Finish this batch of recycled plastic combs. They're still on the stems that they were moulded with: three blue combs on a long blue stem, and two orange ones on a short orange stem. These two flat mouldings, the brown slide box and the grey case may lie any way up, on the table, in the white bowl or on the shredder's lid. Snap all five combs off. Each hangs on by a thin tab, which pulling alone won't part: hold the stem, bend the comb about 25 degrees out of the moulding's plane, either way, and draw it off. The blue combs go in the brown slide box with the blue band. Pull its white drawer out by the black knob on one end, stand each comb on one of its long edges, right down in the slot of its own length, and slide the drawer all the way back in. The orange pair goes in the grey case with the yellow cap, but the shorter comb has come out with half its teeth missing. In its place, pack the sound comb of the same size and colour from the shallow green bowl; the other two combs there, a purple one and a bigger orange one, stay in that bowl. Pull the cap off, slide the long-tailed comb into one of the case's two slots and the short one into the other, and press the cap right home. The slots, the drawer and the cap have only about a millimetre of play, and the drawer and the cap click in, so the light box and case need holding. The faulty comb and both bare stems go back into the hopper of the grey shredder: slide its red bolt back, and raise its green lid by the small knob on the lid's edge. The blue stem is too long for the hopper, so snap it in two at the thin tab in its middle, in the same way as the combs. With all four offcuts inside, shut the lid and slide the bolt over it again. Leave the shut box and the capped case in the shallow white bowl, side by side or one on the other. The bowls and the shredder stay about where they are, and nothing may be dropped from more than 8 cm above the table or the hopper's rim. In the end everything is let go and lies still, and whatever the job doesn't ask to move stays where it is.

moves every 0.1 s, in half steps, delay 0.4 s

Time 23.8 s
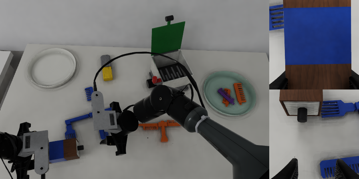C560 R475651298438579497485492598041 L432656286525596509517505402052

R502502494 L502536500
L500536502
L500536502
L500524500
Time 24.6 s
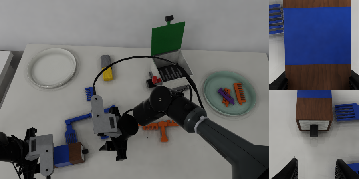C560 R474652293438578490482498598041 L434664285530595506519500402052

R480508497500500498500
R461520493
R447526491502500496500
R443530494504502496500
R456522501506502496500
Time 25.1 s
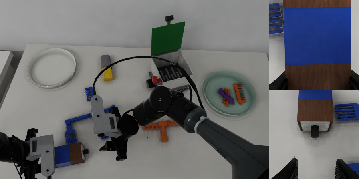C560 R474652293438578489481499598041 L434664285530595507519501402052

R473514510506504498500
R487504515506504500500
R493498518506504500500
R495496516506504500500
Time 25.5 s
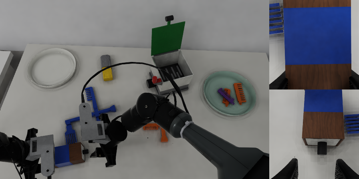C560 R467656289440579487480501598041 L434664285530595507519501402052

R495496516506504502500
R495498514506502502500
R495498514506502500500
R497502510
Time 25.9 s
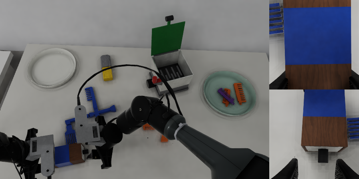C560 R465658289440579487480501598041 L434664285530595507519501402052

R497504508
R496518504
R494528502
R492532501
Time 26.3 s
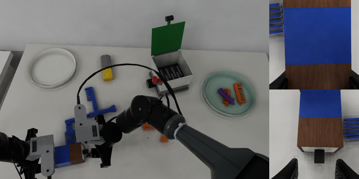C560 R464658290440579489481499598041 L434664285530595507519501402052

R490530499
R490526497
R492520497
R492514497
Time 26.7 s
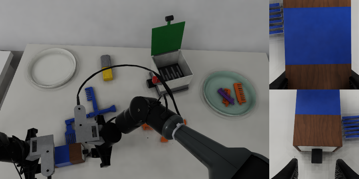C560 R464660291441580490481498598041 L434664285530595507519501402052

R488510497
R486510497
R486508497
R488502499
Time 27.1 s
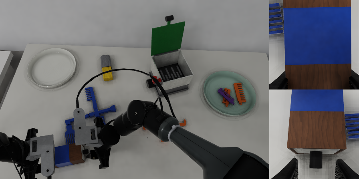C560 R463664291441580490481498598041 L434664285530595507519501402052

R492496501
R494492502
R496492502
R496492502
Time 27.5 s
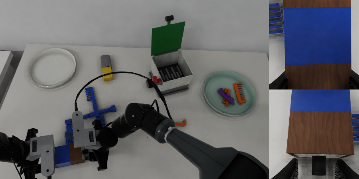C560 R461667290441580490480499598041 L434664285530595507519501402052

R496492502
R496494502
R496494502
R498496502
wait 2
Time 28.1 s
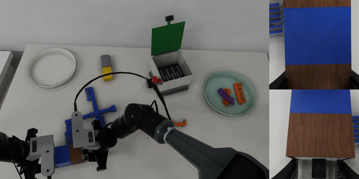C560 R461667290441580490481498598041 L434664285530595507519501402052

hold
R500500500500500500460
R500500500500500500460
R500500500500500500474
R500498500500500502488
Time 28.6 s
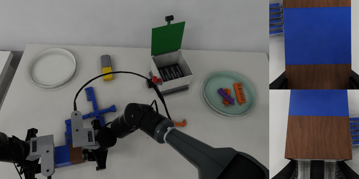C560 R460667290441580490481498598041 L434664285530595507519501402052

R500500500500500502488
R500500500500500500488
R504502500 L498502498
R508502501
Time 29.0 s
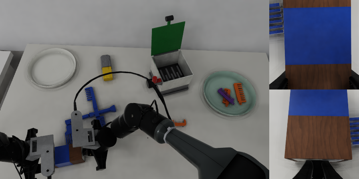C560 R460667290441580490481498598013 L434664285530595507519501402052

R512504503 L496502498
R518504505 L496502500500500502490
R535504508
R549504509 L498502498
R563504512
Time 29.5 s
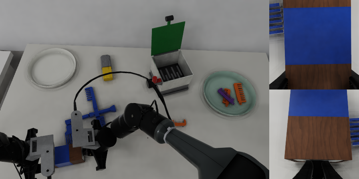C560 R460667290440580490481498598013 L434664285530595507519501402052

R569504513
R567502512 L498502498
R567504512
R569504511
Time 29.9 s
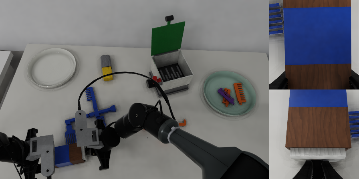C560 R464667291440579491482498598013 L434664285530595507519501402052

R569502511
R573504511
R575504511 L498502498
R552502505
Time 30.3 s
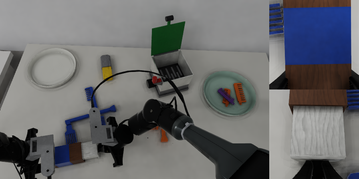C560 R473667293440579491481497598013 L434664285530595507519501402052

R546502503
R544502501
R546504501 L500502498
R536504498
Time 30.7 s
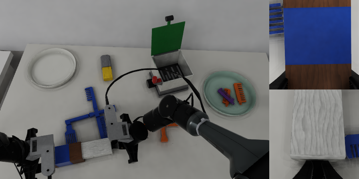C560 R483667295440580491481496598013 L434664285530595507520501402052

R532504496
R527504490494498498490
R525506486494496498490
R525508484494494498490
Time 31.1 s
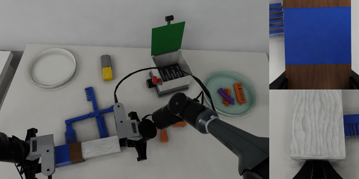C560 R489666297440580492482495598013 L434664285530595507520501402052

R525510484492494499490
R525510482492494499490
R523510480492494499490
R517508477492494499490
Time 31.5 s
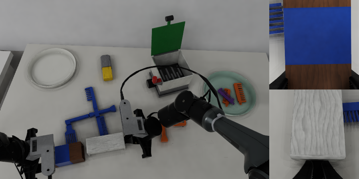C560 R492666299440580494483495598013 L434664285530595507520501402052

R510508475490492499490
R508506475490494499490
R508506475490494499490
R509506477492494499490
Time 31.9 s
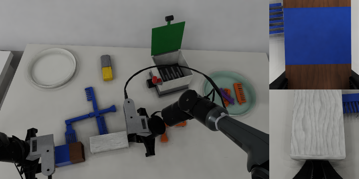C560 R495666300440580495484494599013 L434664285530595507520501402052

R507508480492494499490
R507506486494496498490
R505506492
R504506496
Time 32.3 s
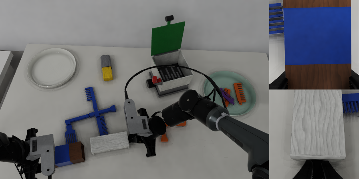C560 R495666299440580494483495598013 L434664285530595507520501402052

R502504498
R500504498
hold
hold
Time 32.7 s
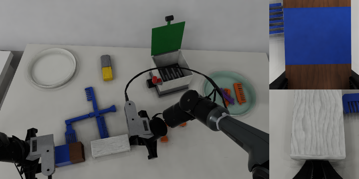C560 R496666297440580491481498598013 L434664285530595507520501402052

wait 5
L500502496498502500522
L500502496498502500522
L500500496498502500518
hold
hold
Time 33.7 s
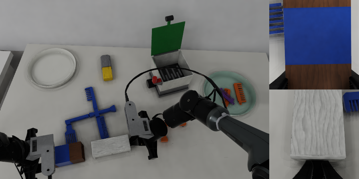C560 R496667297441580490481498598013 L434664285530595507520501402053

hold
L500496502
R500476500 L502464502
R500454500 L502432502
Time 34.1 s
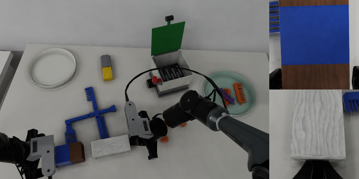C560 R496667297441580490481498598013 L434665284529595506520500402073

R502440496496504500490 L507410508506502500500
R500430498494508502490 L511404511512502499500
R504436496482522501490 L532398526528506496500
R508444493472532500490 L553390539542510495500
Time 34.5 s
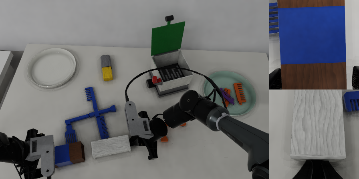C560 R496666296441580489481500598013 L434663284530595506519500402073

R508448493466542500490 L569384540551514491500
R508454493462546503490 L579382539555514484500
R506450498460550505490 L586376530557514478500
R502442502460552509490 L590368524559514476500
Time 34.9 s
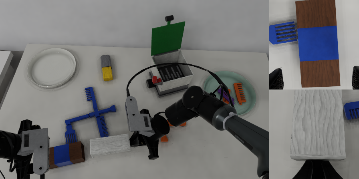C560 R497658294441579486488508599013 L437647286530595513514509401073

R498434506461554511490 L591362512558516472500
R497430510463556512490 L589358506558514468500
R497428512463554514490 L584360496554512462500
R497430516465552516490 L578362491552512461500
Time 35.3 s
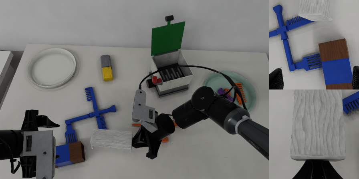C560 R499652292438577485513529595013 L450630289538586533503534406073

R497426520467552518490 L567370486545510459500
R497424522465554520490 L561374484539508459500
R497422522467554522490 L546396491532504464500
R500422526467552522490 L530412500524498468500
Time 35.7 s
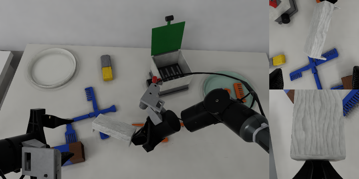C560 R499642291431571488538551577013 L464613285554570546497557418073

R500420526468552524490 L517432513516494475500
R502418524466552526490 L509446521513492479500
R501420520466550528490 L506452526511490481500
R501420518466546528490 L504454526511488483500
